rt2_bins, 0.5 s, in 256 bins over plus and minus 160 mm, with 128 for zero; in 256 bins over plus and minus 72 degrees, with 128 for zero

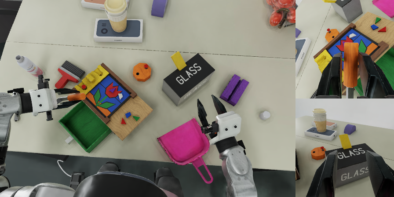R 288 -140 181, 89 46 -5, 46 -89 4, 33. L 249 199 166, 44 -78 -45, -88 -29 -37, 18. Camera 70 -22 728, 34 6 -94, 16 -99 0

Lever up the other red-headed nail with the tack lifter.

0 128 128 128 128 128 128 148 102 106 98 157 131 82 255
